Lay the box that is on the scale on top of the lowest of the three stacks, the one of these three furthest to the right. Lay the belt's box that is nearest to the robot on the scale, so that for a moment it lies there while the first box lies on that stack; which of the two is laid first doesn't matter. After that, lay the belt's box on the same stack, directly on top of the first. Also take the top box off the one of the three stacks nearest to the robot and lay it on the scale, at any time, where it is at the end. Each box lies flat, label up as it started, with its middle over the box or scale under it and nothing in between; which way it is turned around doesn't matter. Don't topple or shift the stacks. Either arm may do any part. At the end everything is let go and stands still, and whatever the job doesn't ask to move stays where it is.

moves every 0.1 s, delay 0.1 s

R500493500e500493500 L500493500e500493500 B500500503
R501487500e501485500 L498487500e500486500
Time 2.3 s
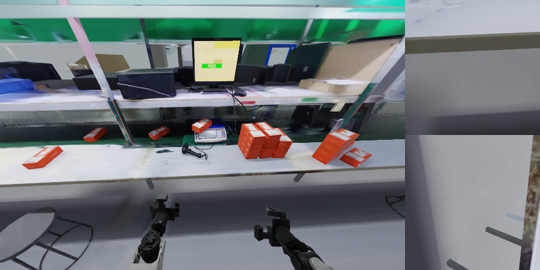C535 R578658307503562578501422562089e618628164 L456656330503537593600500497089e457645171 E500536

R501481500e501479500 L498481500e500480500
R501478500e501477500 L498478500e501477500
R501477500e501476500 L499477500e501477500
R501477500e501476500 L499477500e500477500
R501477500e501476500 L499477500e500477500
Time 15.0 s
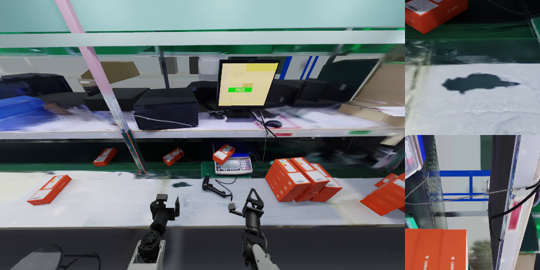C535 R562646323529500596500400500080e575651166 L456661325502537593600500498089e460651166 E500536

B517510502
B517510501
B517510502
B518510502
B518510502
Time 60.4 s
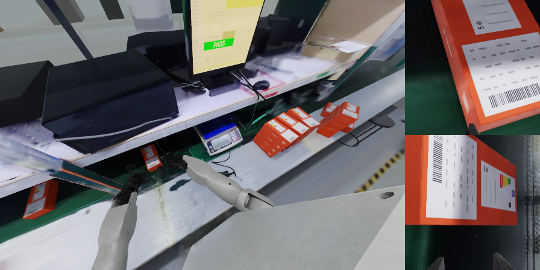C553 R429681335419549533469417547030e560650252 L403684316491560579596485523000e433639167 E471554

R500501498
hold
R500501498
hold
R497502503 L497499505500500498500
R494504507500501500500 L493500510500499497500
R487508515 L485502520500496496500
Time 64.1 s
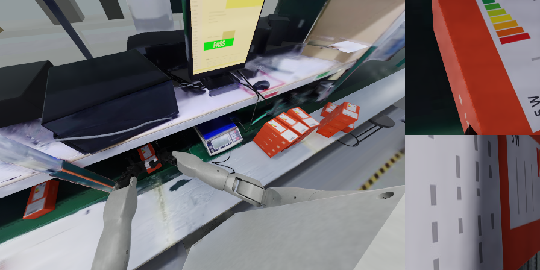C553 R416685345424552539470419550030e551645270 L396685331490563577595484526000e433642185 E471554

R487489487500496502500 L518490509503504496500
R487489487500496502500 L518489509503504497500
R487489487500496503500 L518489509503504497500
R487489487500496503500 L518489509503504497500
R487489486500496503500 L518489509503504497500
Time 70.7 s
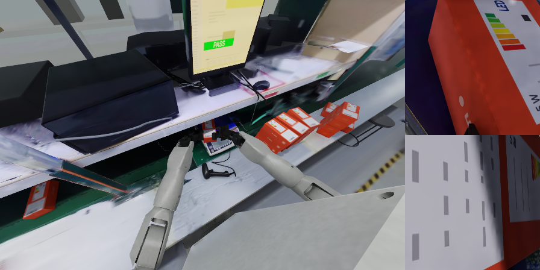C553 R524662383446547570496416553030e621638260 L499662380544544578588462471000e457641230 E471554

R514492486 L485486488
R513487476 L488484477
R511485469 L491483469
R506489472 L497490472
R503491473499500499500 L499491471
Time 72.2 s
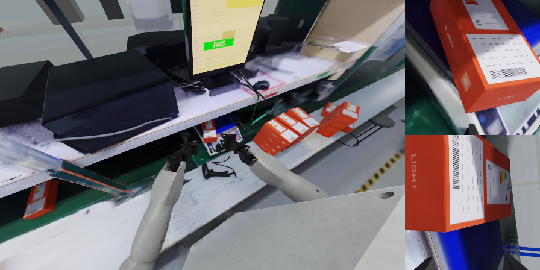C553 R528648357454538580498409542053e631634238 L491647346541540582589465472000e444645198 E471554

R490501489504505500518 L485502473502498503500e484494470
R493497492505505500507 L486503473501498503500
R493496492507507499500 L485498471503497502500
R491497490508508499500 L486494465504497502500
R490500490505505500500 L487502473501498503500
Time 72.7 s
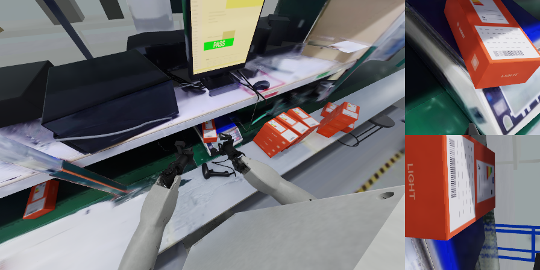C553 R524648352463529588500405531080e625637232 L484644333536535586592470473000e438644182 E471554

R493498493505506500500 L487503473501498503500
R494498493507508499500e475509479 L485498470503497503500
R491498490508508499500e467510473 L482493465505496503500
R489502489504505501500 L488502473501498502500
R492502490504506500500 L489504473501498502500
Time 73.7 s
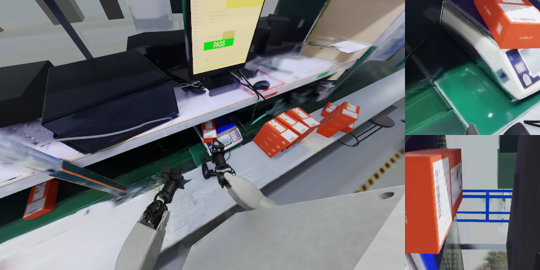C553 R516646344483507598501400508080e603644215 L470645306526530592596480480000e430632151 E471554

R494502492502504500500 L495496482502499501500
R496500495503503500500e474498479 L494500483501499501500
R497499496503503500500e472497477 L494499487
R496502495 L496498491501499501500
R495503494500502500500 L497497493
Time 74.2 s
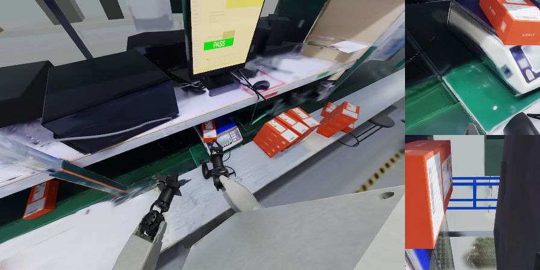C553 R515646342490502599500400502080e591644205 L467644299524528593596481481000e429628143 E471554

R498500497 L496497493
R499499498502502500500e487497490 L496497492501499501500
R498499497e485497489 L496498492
R497501496500502500500 L498498494
R498501497 L498498497
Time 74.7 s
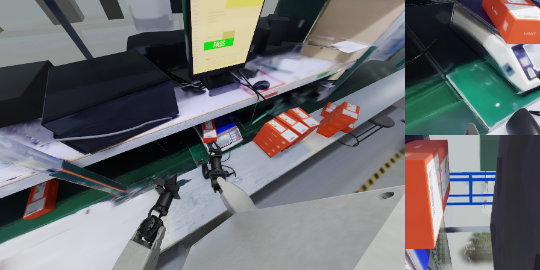C553 R514646341492499600500400499080e586643202 L466644296523527594597482482000e429626139 E471554

L499497499
L499497500
L499497500
L499497500
L500497500
L500497500
L500498500
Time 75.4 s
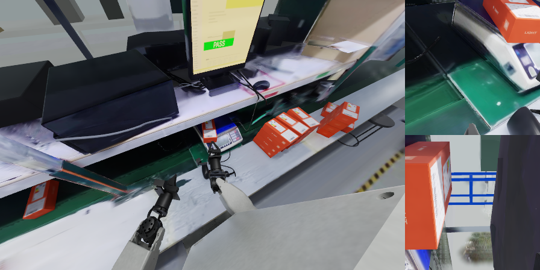C553 R513646340492499600500400499080e585643201 L465644296522527594597483482000e428625139 E471554

hold
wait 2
R502503503500499500500
R504508506500498500500
R509518512500496501500
R514524518500495500500
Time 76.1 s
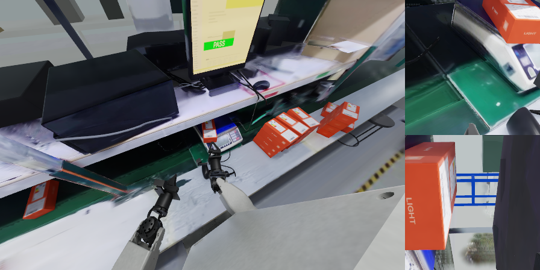C553 R514649341491500600501400500080e586643202 L466644296523527594597483482000e428625139 E471554

R511517513500496499500
R507513516501496500500
R505515522501495501500
R503512519501497500500
R504507522
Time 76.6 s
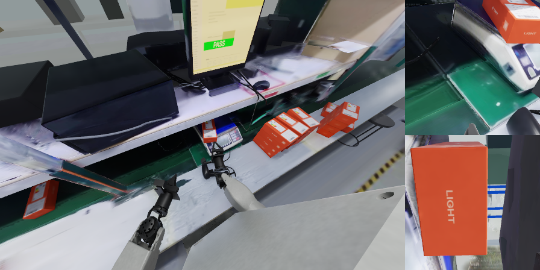C553 R519660349484500599501400501080e590645208 L466644296523527594597483482000e428625139 E471554

R499503524501498500500e500505524
R495499528e498506527
R495497530
R496495526
R495496520
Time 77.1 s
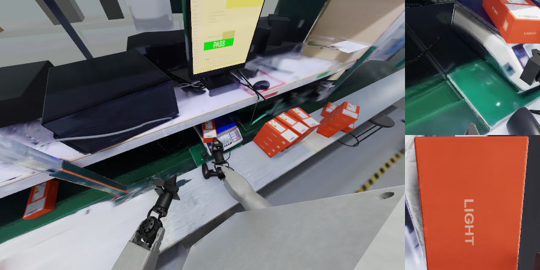C553 R519662360483500599500400500080e589647217 L466644296523527594597483482000e428625139 E471554

R497496512500499501460
R498497508500500501460
R499498504500500500474
R500498502500500500489
R499496502501499500490
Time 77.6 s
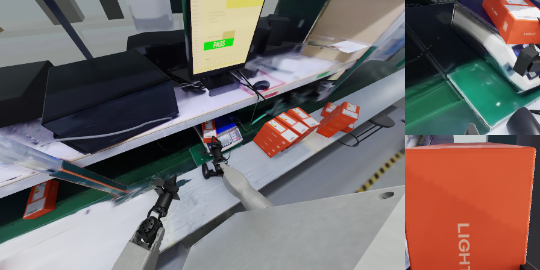C553 R517662364483500598500400500051e587649221 L466644296523527594597483482000e428625139 E471554

R499496502500499500490
R500491501500500500490
R500487501
R500483500
R501479500
R501478500
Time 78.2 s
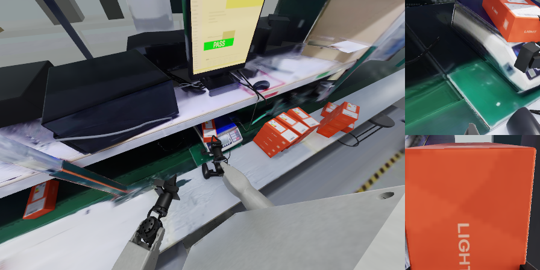C553 R517661364483503598500400503051e587649221 L466644296523527594597483482000e428625139 E471554

R500478501504499500490
R499481502504499501490
R499483502504499501490
R499487502504500500490
R499487502504500500490
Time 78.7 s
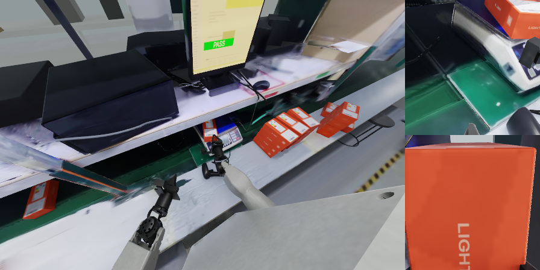C553 R518658363483504598500400504051e589648221 L466644296523527594597483482000e428625139 E471554

R499487502503500500490
R499487502503500501490
R499487502504499501490
R499486502504499501490
R498487502504500501490
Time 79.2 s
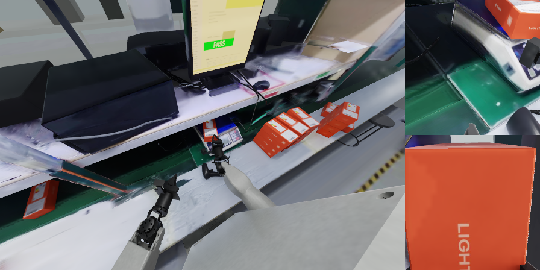C553 R518658363483504599500400504051e589648221 L466644296523527594597483482000e428625139 E471554

R498488502503500500490
R498487502503499500490
R499487502503499501490
R499486502504500501490
R499486502504500501490
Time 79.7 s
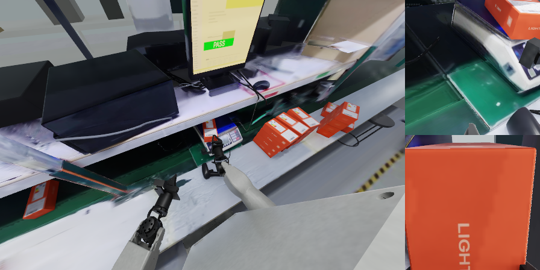C553 R518659363483504598500400504051e589648220 L466644296523527594597483482000e428625139 E471554

R498487502504499501490
R498487502504499500490
R499487502504500500490
R499487502504500501490
R498487502503499501490
R498488502503499501490
R499488502503500501490
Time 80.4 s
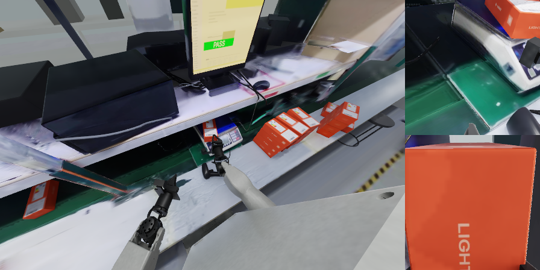C553 R518658363483504599500400504051e589648220 L466644296523527594597483482000e428625139 E471554

R499487502504500501490
R498487502504499500490
R498487502504499500490
R499488502503500500490
R499487502503500501490
R499487502503499501490
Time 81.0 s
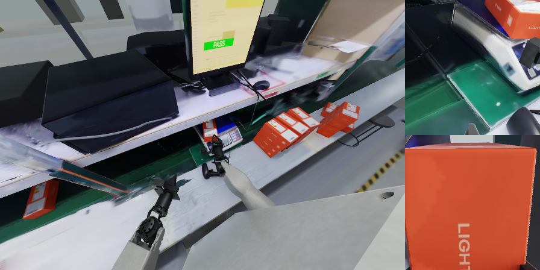C553 R518658363483504599499400504051e589648220 L466644296523527594597483482000e428625139 E471554

R498487502504499501490
R498487502504500501490
R499483497504500501490
R500479493503500500490
R503469482504501500490
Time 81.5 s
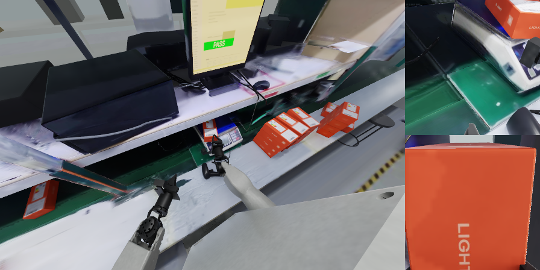C553 R519658363483504599500400504051e590648219 L466644296523527594597483482000e428625139 E471554

R504462474504502501490
R508454466504502501490
R511453462503502501490
R520453463503501501490
R528456466503500500490
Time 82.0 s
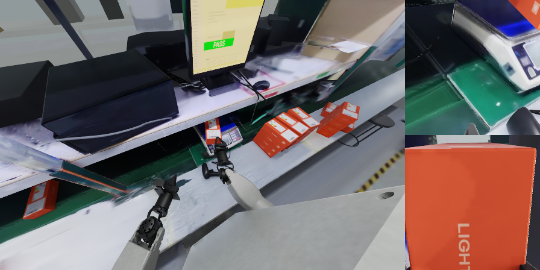C553 R522643348486504599500400504051e596644208 L466644296523527594597483482000e428625139 E471554

R532463474504498500490
R533469481504498499490
R530473484503497500490
R517479489503497500490
R519479492504498500490
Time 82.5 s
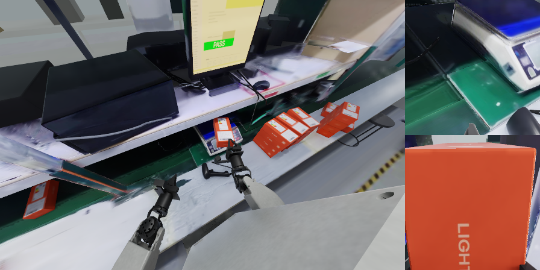C553 R537632337485504599500400504051e610634196 L466644296523527594597483482000e428625139 E471554

R525478493503498500490
R533473491504499500490
R535477492504500500490
R533483496
R533483499
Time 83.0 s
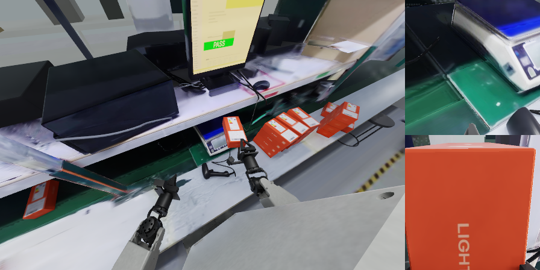C553 R552628334485504599500400504051e620626189 L466644296523527594597483482000e428625139 E471554

R534484502503501500490
R533486504503502500490
R534488506503503500490e498492489
R521488504504501500490e492497490
R522489504503502501490
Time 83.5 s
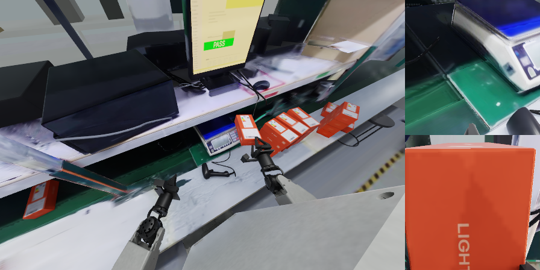C553 R570625336489503599499400503051e625619185 L466644296523527594597483482000e428625139 E471554

R527491506503502501490
R536489508503503500490
R523489505503502500490e485502491
R519491504503501500490e478505490
R527489506503502501490
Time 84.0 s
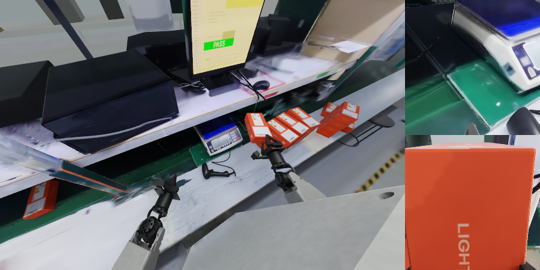C553 R583625338492503600499400503051e623618181 L466644296523527594597483482000e428625139 E471554

R536489509503503501490
R524488507504502500490e483507497
R519490506503500500490e476510497
R525490507503502501490
R536489509503503501490
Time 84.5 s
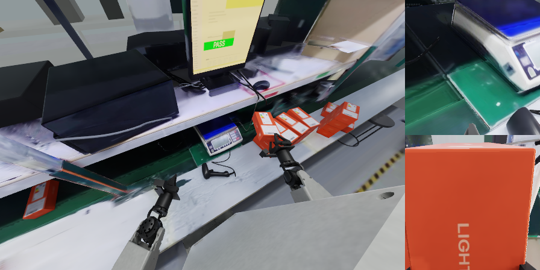C553 R596625341496504600500400504051e615621179 L466644296523527594597483482000e428625139 E471554

R524488507504502500490e490507504
R520488507504499500490e488509505
R524488509503498501490
R534490510
R525488508504500499490e496507509
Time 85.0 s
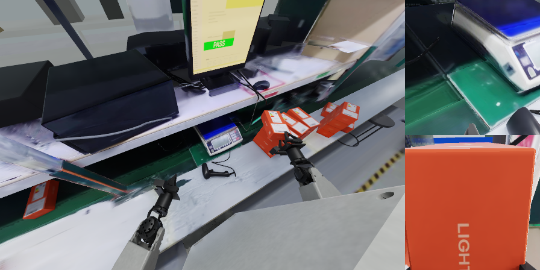C553 R612625344498504600501400504051e612624180 L466644296523527594597483482000e428625139 E471554

R519489508504497500490e493510510
R523489510504496502490
R532490512502496501490
R525486510503498499490e502507514
R520487510503496499490e497510516
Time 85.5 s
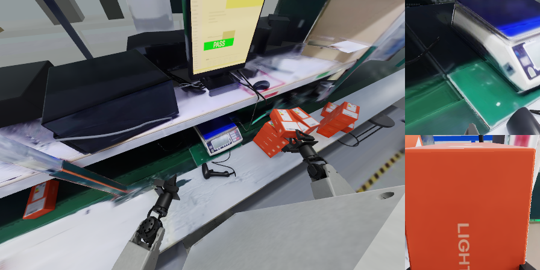C553 R628625347496504600500400504051e615626185 L465644296523527594597483482000e428625139 E471554

R523488511504495502490
R530492512503495502490
R526487509504498499490e504506517
R522485510504497499490e501509519
R522487511504495502490
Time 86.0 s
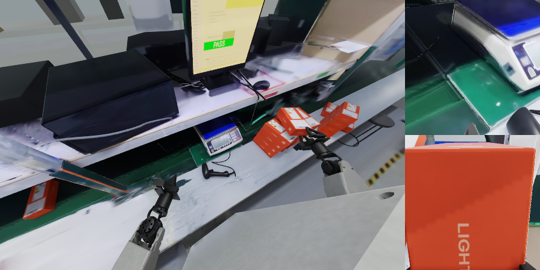C553 R641624350491504599498400504051e618628192 L465644296523527594597483482000e428625139 E471554

R531490513503495502490
R525485510503497500490e511502519
R523484510504497500490e508504520
R522486512505495501490
R531489514503495501490
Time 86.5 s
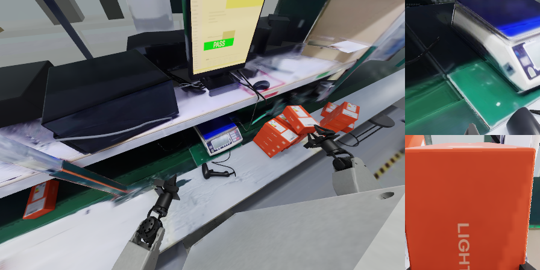C553 R653624354484503599500400503051e621630199 L465644296523527594597483482000e428625139 E471554

R525485511503497500490
R524481511504496500490e517496519
R523484512505494501490e519494522
R531487516504494501490
R525484512504497501490
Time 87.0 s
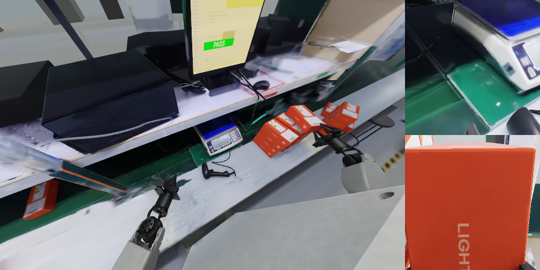C553 R667626358478504597500400504051e630628207 L465644296523527594597483482000e428625139 E471554

R523482512504496501490
R524483514505493501490
R531485516503493500490e534477524
R525482514504497500490e530477516
R517481511504496501490
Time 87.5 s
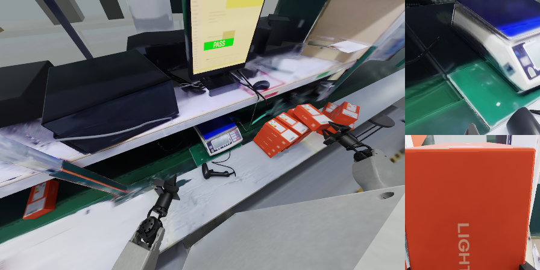C553 R682626362472504596499400504051e641623216 L465644296523527594597483482000e428625139 E471554

R513485510503495501490
R513487510503495501490
R513485509504497501490
R509482509505497502490e516483509
R506483509504498501490e516482506
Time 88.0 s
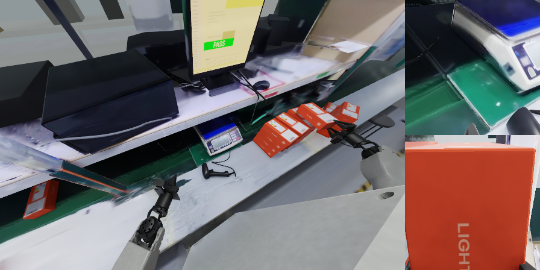C553 R689626365467504594500400504051e649617222 L465644296523527594597483482000e428625139 E471554

R505484507503498500490
R507485506503498501490
R506486506504498502490
R505485507504498501490
R502483507505498501490e509489506
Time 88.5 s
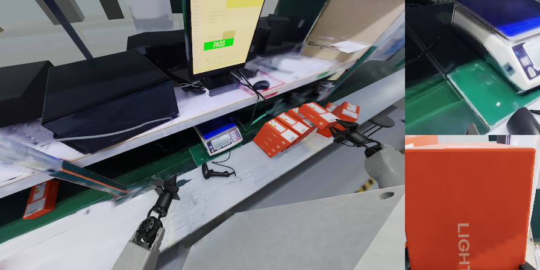C553 R693626366465505593499400505051e653612224 L465644296523527594597483482000e428625139 E471554

R499483506504498502490e508489503
R498485505503499501490
R499486503503500501490
R498486503504499502490
R498486503504499502490
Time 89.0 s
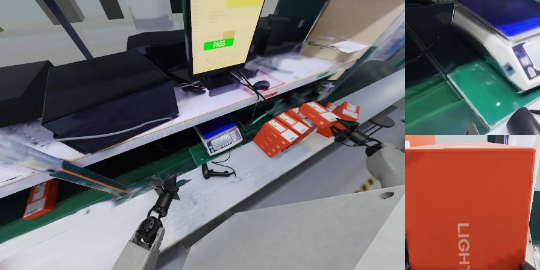C553 R694625367464505593499400505051e655610225 L465644296523527594597483482000e428625139 E471554

R499486503504500502490
R498486504504500502490
R498486503504499502490
R497485503504499502490
R498485504504499502490
R498485504504500501490
R498485504504500501490
R497486503504499502490
R498486503504499502490
R499486503504499502490
R499486503504500502490
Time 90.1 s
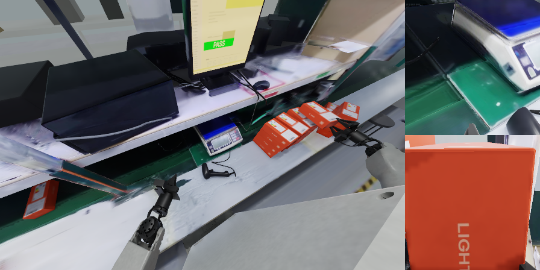C553 R694625367464505593499400505051e655610225 L465644296523527594597483482000e428625139 E471554

R498485504504499502490
R498485504504499502490
R498485504504500502490
R498485504504499502490
R497485504504499501490
R498485504504499501490
R498485504504499502490
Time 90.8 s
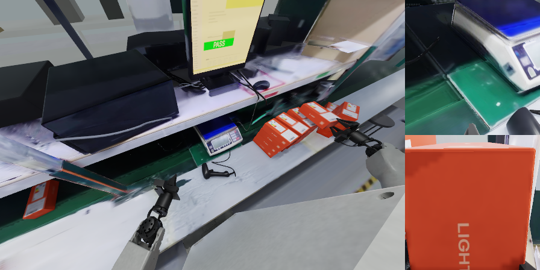C553 R694626366464505593499400505051e655610225 L465644296523527594597483482000e428625139 E471554

R498484504504500502490
R497484504504500502490
R497485504504499502490
R498486503504499502490
R499486503504499502490
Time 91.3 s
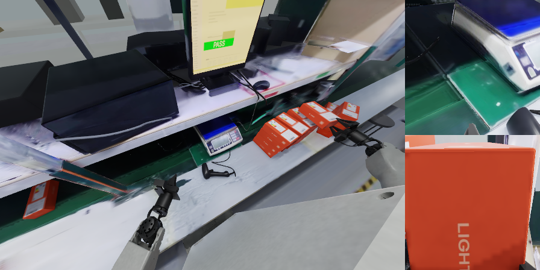C553 R694625367464505593499400505051e655610225 L465644296523527594597483482000e428625139 E471554

R498485503504499501490
R498485503504499501490
R498485504504499502490
R498485504504500502490
R498485504504500502490
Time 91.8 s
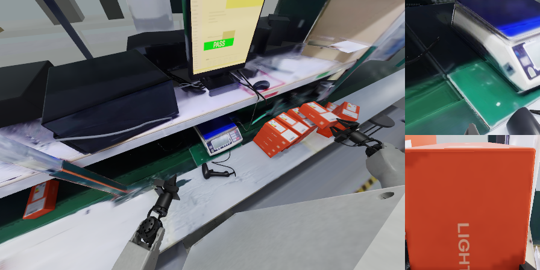C553 R694626366464505593499400505051e655610225 L465644296523527594597483482000e428625139 E471554

R497485504504499502490
R498485503504499502490
R498485503504499502490
R497488506505500502490
R497490509505500502490
R495496512506500502490
R495499514506500502490
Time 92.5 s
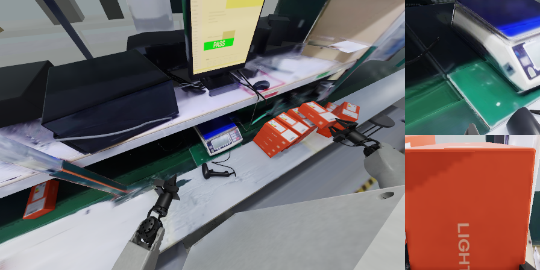C553 R693627367464504593499400504051e655611226 L465644296523527594597483482000e428625139 E471554

R495500515506500502490e503497512
R495500514506500502490e505494511
R497497510504500501490
R501496506504500501490
R500494505504500502490
